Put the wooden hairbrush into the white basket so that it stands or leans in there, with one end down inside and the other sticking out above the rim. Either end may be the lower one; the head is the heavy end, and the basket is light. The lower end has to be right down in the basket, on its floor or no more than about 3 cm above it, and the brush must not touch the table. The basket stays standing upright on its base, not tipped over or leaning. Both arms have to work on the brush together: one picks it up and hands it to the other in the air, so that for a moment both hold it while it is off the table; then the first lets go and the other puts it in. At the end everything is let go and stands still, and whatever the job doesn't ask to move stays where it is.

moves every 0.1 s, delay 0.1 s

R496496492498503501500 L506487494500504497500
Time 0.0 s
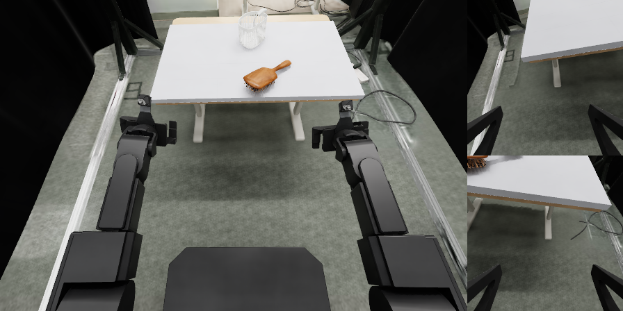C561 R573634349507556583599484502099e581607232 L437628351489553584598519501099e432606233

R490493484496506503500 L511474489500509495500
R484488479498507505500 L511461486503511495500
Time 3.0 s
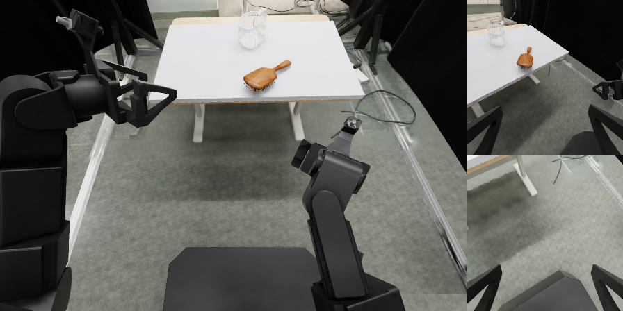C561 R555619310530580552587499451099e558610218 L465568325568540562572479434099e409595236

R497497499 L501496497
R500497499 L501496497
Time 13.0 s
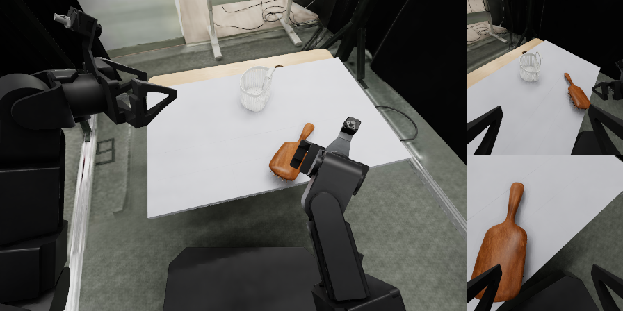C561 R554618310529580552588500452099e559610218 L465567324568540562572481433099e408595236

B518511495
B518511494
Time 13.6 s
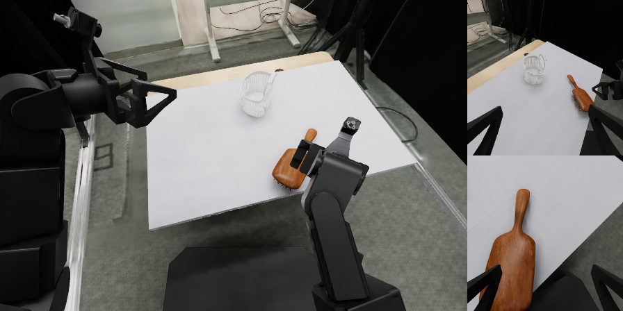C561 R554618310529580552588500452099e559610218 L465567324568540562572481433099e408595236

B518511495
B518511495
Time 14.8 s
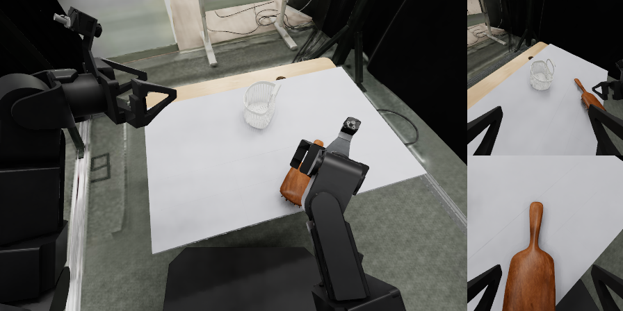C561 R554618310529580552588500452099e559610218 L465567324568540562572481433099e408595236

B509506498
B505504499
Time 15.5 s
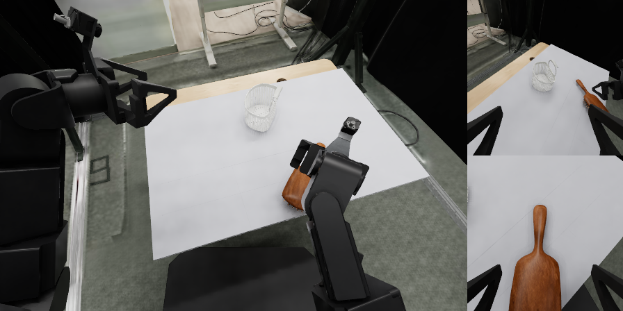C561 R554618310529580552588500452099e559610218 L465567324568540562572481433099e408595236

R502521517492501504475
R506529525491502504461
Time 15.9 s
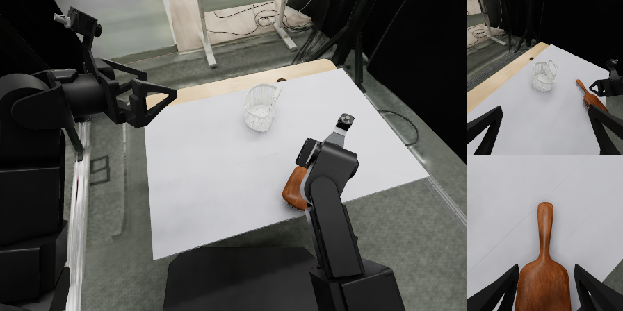C561 R554625316524586546587502451053e559610224 L465567324568540562572481433099e408595236

R507520511495501501500
R507516509e511499511
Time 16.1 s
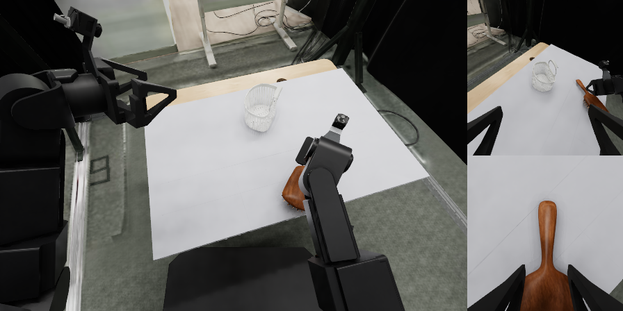C561 R554629318523588542587501451047e559610227 L465567324568540562572481433099e408595236

R508516507e513499509
R510517508497500497500
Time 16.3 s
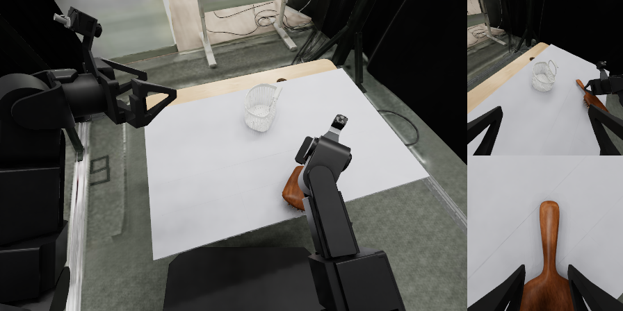C561 R555632320522588542587502450047e560610229 L465567324568540562572481433099e408595236

R506514508
R503511507
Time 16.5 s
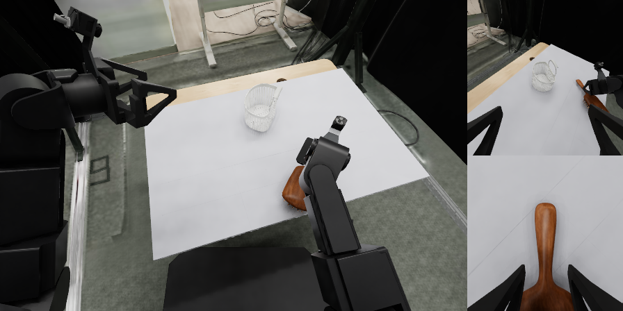C561 R556635321523589541587500450047e562610230 L465567324568540562572481433099e408595236

R504510505
R505509505e512498508
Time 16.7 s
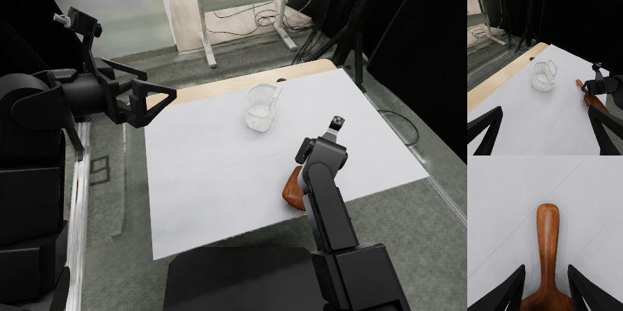C561 R556636322523589540587500450047e562610231 L465567324568540562572481433099e408595236

R506509506e514498509
R508508507
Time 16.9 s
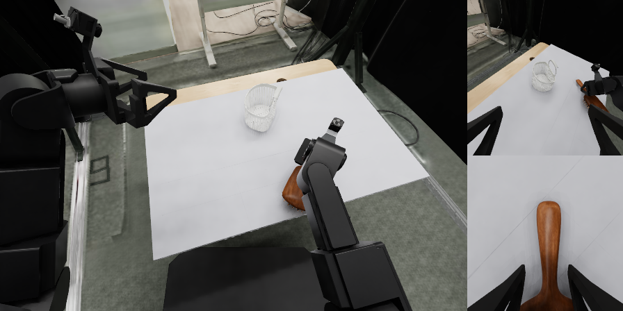C561 R556638322522589540586501449047e563610231 L465567324568540562572481433099e408595236

R504507504
R502505502
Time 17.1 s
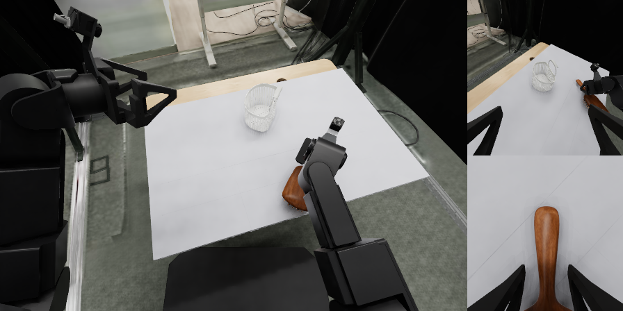C561 R557639323523589540586500450047e564610232 L465567324568540562572481433099e408595236

R502502503
R502502503
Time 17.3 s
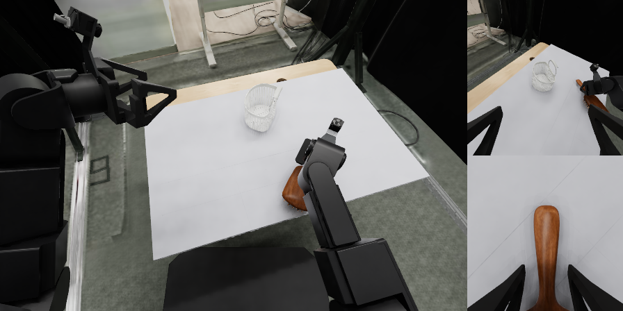C561 R557639323523589540586500450047e564610232 L465567324568540562572481433099e408595236

R502502503
R502502502
R502501502
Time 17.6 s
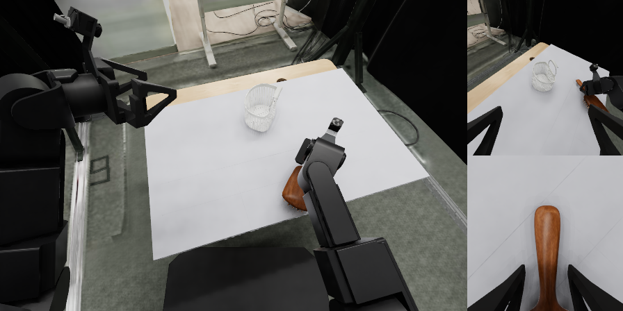C561 R557640323523589540586500450047e564610233 L465567324568540562572481433099e408595236

R502500501
hold
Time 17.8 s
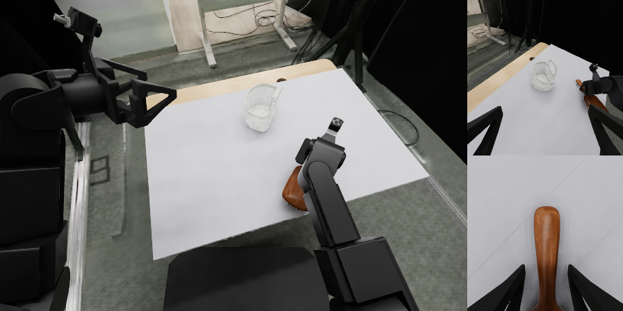C561 R558640323524589539586499450047e565610233 L465567324568540562572481433099e408595236

hold
hold
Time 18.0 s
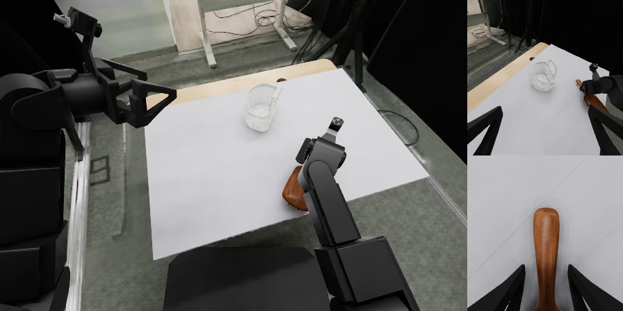C561 R558640324524589539586499450047e565610233 L465567324568540562572481433099e408595236

hold
R500500500500500501460
R500500500500500501460
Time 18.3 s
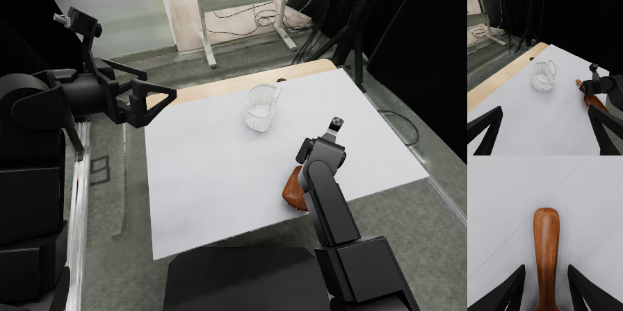C561 R558640324523589539587500450040e565610233 L465567324568540562572481433099e408595236

R501499500500500500467
R501499500500500500475
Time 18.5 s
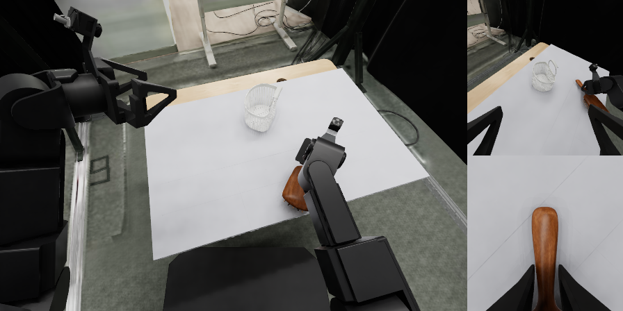C561 R557640324523589539587500450026e565610233 L465567324568540562572481433099e408595236

R501499500500500500475
R501499500500500500475
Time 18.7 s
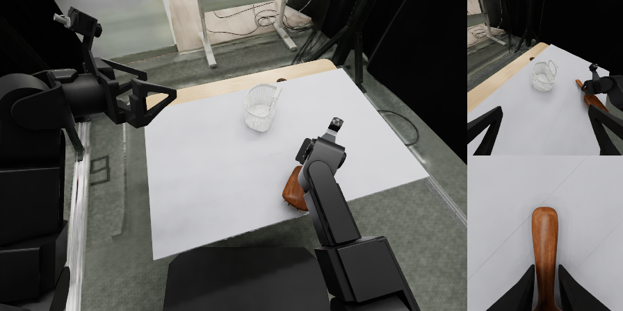C561 R557640324523589539587500450026e565610233 L465567324568540562572481433099e408595236

R501484501502499500490
R501469501504498500490
R501469503506499500490
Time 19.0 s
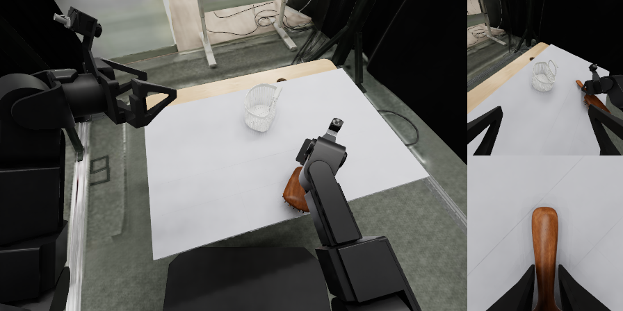C561 R558639323522590538587499450026e566610233 L465567324568540562572481433099e408595236

R493466505509497501490
R487463505510495501490 Le494496499
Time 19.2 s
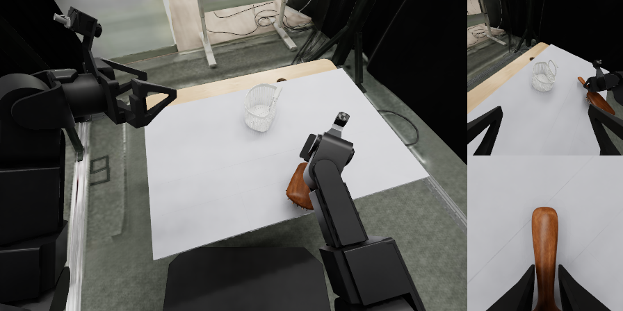C561 R558633323522588541587501451026e567609233 L465567324568540562572481433099e408595236

R485458505512494501490 Le493495499
R482459505514493501490
